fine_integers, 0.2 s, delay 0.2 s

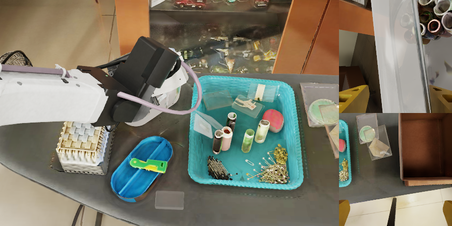R 275 -352 304, 47 1 -88, -1 -100 -1, 94. L 404 170 109, 78 21 -59, -44 -48 -76, 54. Camera -124 -1 709, 60 12 -79, 18 -98 0
27454,-35166,30444,-30381,136,-7670,9371,40367,16993,10895,-20983,10777,-8925,5386

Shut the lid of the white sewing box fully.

27467,-35177,30465,-30380,140,-7670,9400,41257,15760,13477,-24944,10148,-8577,5510
